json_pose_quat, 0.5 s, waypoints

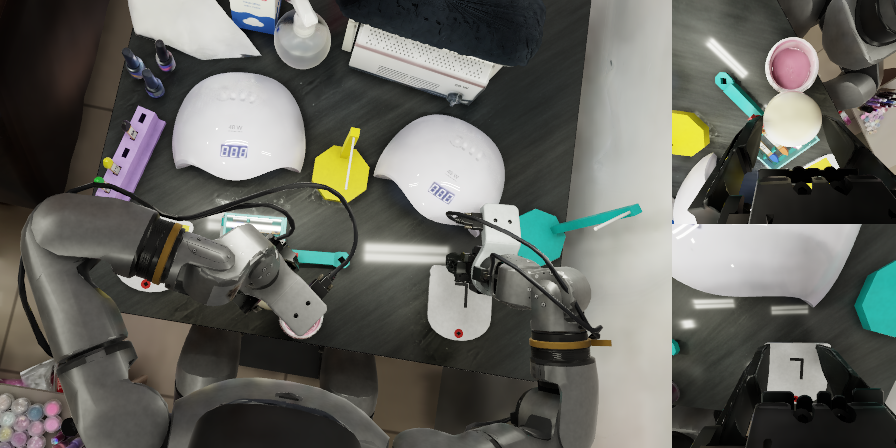R 247 -243 45, 19 6 -98, 8 -100 -5, 50. L 162 31 80, -15 -20 -97, -83 56 1, 63. Camera 146 30 859, 15 -9 -99, 17 -98 11
{"right": {"position": [0.247, -0.243, 0.045], "rotation": [0.028, -0.994, -0.040, -0.097], "gripper": 0.050}, "left": {"position": [0.162, 0.031, 0.080], "rotation": [0.114, 0.466, -0.876, 0.055], "gripper": 0.063}}

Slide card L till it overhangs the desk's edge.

{"right": {"position": [0.254, -0.247, 0.049], "rotation": [0.005, -0.994, -0.045, -0.104]}, "left": {"gripper": 0.058}}
